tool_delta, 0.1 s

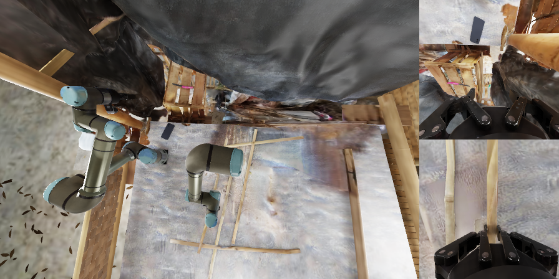R -14 1060 -375, -1 100 -4, -97 0 25, 25. L -540 683 387, 3 88 48, -100 0 5, 88. Camera 1103, -3 99 15, 100 3 0

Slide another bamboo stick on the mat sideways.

R523501501500501499475
